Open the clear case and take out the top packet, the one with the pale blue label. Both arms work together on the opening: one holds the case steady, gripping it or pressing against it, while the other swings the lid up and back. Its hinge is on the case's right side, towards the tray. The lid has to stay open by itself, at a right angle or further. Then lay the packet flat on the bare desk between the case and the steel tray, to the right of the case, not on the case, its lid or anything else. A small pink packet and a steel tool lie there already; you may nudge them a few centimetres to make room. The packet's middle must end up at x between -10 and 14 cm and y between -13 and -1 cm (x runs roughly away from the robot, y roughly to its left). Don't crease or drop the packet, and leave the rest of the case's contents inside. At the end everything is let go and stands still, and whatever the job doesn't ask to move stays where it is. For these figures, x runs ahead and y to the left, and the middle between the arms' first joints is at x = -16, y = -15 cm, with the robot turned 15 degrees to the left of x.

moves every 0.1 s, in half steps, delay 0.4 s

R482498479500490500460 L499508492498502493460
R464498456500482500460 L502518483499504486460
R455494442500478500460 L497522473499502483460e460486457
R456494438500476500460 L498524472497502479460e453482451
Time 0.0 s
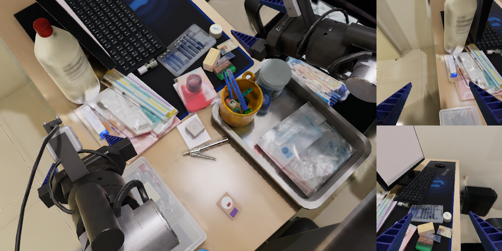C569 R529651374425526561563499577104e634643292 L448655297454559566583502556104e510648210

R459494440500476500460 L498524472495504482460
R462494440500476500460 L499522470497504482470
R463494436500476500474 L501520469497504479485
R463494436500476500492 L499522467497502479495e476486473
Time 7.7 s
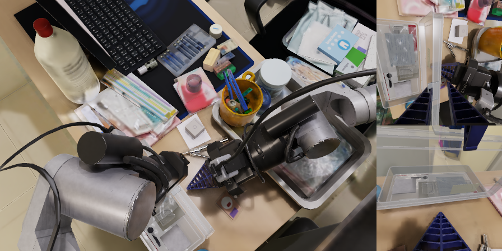C569 R500688287420546463453488587000e619636326 L495664286521594526571467563027e462610209

R512498511 L503474505488502514500e488440556
R508500507 L496478505494500510500
R506502505 L496484499495500506500
R503502505 L495486496495500503500e491460511
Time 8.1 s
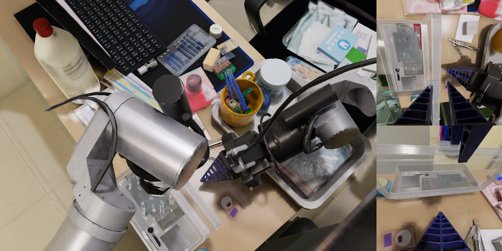C569 R506684289420546463453488587000e625633329 L498663288508599510576488564027e461608227

R502504504 L495486496e489452506
R502504504 L490488496498500506500
R502504504 L494490498
R502504504 L497490497497502503500e495464506
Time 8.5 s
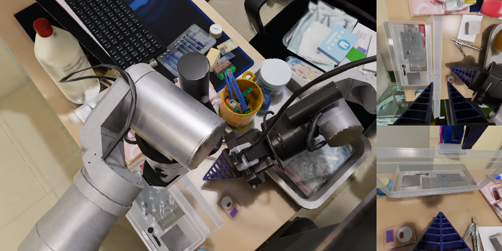C569 R507684290420546463453488587000e626632329 L497658288503600505576494565027e459599233

R503502503 L497490497e493454505
L493490499
L496496499
hold
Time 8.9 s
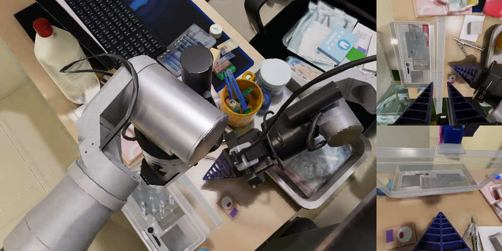C569 R507684290420546463453488587000e626632329 L496657287501600503577497564027e458593234

hold
hold
R517490502 L480500493497500503500
R534480501497504500500 L459500486495500506500
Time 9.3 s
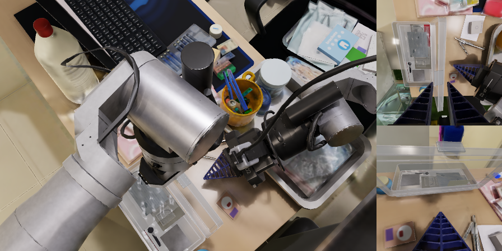C569 R507684290420547463453488588000e628631329 L495656287500600503577498564027e457589233

R551472502497508500500 L442502478492500506495
R561468500496510502500 L434504475491500508495e491466474
R554472502496508502500 L442504478492500506500e493464478
R554476505494508500500 L451520484493502508500
R560478513496510502500 L454542483493500508500
R562482511496510502500 L458548482492500506500
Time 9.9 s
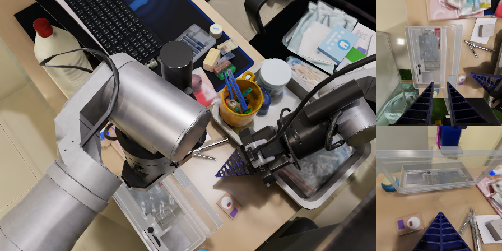C569 R518679291418546467458490590000e639627326 L483656282496600498577505563023e456586230

R563486516494510500500 L474556488493500505500
R565490520494512500500 L490568494495500506500e505522512
R562494520494512500500 L498570493495502503500e507524517
R564496521494510500500 L497562495495502503500
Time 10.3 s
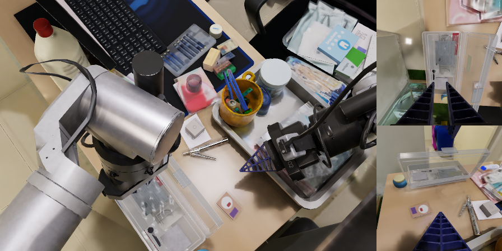C569 R531675293415544471464492593000e651617324 L474664279490599493577512562022e456586228

R567498524494510500500 L500558497
R564500524496512499500 L501554498496500502500
R561500521496512499500 L500530497
R554500520496510499500 L501508498
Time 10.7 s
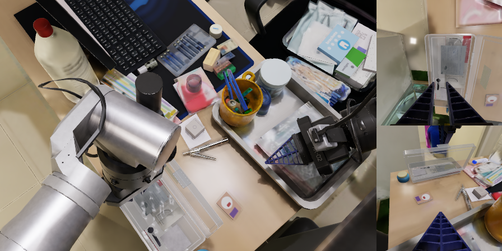C569 R544673298412542476472495596000e660604323 L473677279487599491577516561022e457591230

R546502517497508500500
R535502515497506500500
R525502508
R520502507498502499500
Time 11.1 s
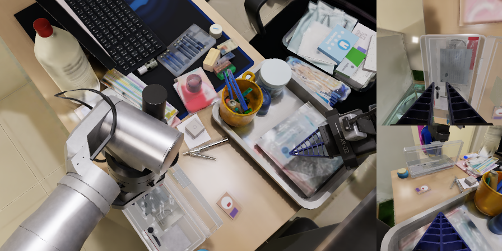C569 R554672302411541481478498598000e664594324 L473682278487598489577517561022e457594231

R519500506497504500500
R519502506
R516502503
R513502503500502500500
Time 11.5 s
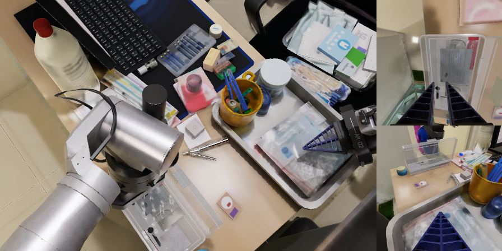C569 R560672304410541483481499598000e664588325 L473682278487598489577517561022e457594231

R511502502
R512502505500504500500
R512500505
R507500504
